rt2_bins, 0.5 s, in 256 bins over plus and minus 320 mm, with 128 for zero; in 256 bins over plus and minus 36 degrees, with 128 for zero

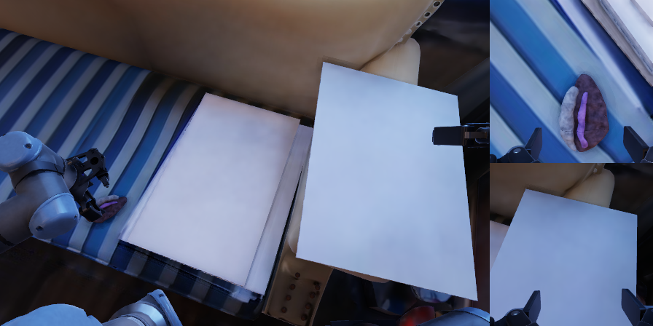R 373 -373 425, 49 -1 -87, -2 -100 1, 87. L 386 385 76, 3 -3 -100, -87 -49 -1, 88. Camera 122 -2 875, 42 -2 -91, -2 -100 1

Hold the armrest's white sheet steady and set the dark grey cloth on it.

0 128 128 128 128 128 128 12 128 128 128 128 129 128 0
